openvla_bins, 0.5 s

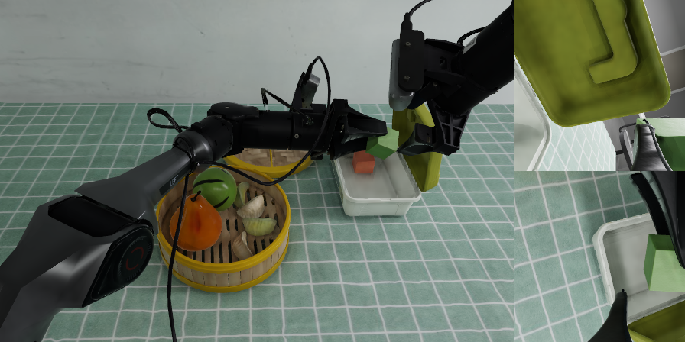R 206 -62 502, -23 36 90, 19 -89 41, 70. L 175 -55 560, 100 4 8, 9 -41 -91, 33. Camera 513, 1 -74 -68

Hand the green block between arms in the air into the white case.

121 133 150 132 118 144 178 128 128 127 128 128 128 71
